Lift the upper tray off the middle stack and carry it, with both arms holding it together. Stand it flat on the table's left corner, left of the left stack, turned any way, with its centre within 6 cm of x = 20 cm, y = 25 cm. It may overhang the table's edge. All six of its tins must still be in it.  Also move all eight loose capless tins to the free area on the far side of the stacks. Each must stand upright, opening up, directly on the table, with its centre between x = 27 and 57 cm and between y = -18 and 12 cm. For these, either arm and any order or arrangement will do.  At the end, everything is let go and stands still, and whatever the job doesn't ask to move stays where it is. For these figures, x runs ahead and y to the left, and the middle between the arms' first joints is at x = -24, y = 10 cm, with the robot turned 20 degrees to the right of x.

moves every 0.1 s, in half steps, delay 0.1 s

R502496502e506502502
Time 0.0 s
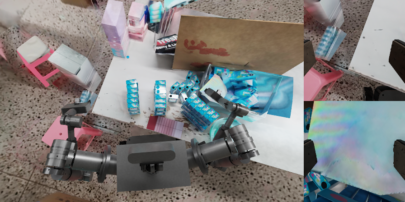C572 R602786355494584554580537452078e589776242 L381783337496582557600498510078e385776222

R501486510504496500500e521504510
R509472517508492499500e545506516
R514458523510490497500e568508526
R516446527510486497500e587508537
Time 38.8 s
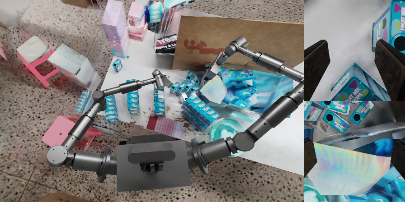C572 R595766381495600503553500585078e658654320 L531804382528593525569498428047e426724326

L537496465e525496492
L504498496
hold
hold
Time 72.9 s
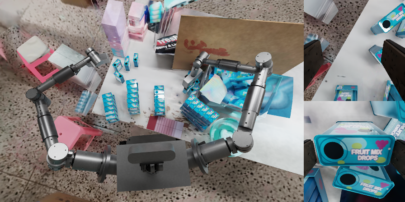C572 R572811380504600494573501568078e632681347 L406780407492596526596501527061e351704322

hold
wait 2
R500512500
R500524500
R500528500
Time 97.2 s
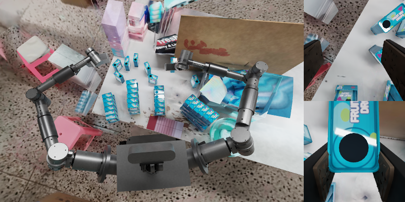C572 R536778405496588548600499510031e627704348 L406780407492596526596501527061e351704322

R416438521500468502500
R416438519500470502500
R416438519500470500500
R412436519500468500500
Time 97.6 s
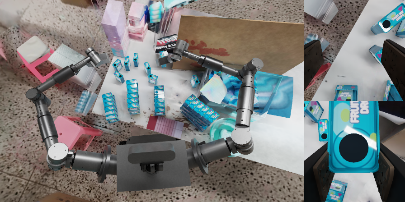C572 R518764410484588545594499534031e618700351 L406780407492596526596501527061e351704322

R414440519500470502500
R449466510500484502500
R488490501
hold
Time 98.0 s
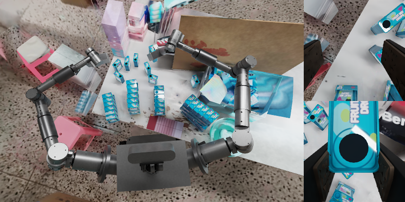C572 R504754413476587542587501549031e608697353 L406780407492596526596501527061e351704322

hold
hold
R496506500500498500500e498502500
R488518497496494500500e492506501
R476536494494486499500e482512500
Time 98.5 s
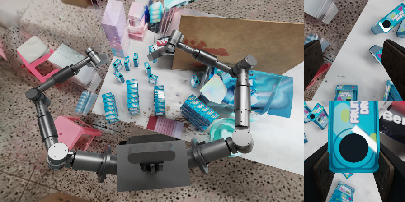C572 R503755413475588542587501550031e608697353 L406780407492596526596501527061e351704322

R464552493492480499500e474518500
R457566490490478499500e466524499
R451576488490474499500e460526499
R447584485490472501500e456530496
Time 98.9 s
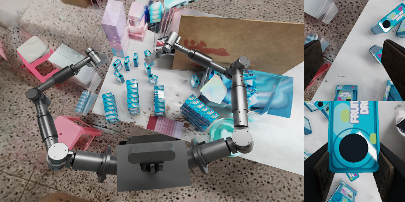C572 R496767412470590532578503563031e602701353 L406780407492596526596501527061e351704322

R443590487490470503500e450532494
R445592487494470503500e449534492
R447592489498472504500e449534490
R452588494500474504500e449532488
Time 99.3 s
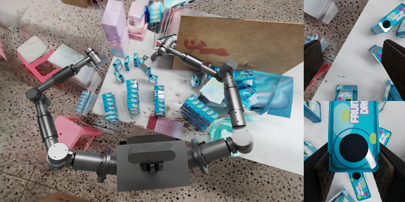C572 R484786409463591520561508579031e592708352 L406780407492596526596501527061e351704322

R454584494502476504500e449532486
R462578499506478504500e453530484
R468572501508480503500e455528484
R476564504508482503500e459524485
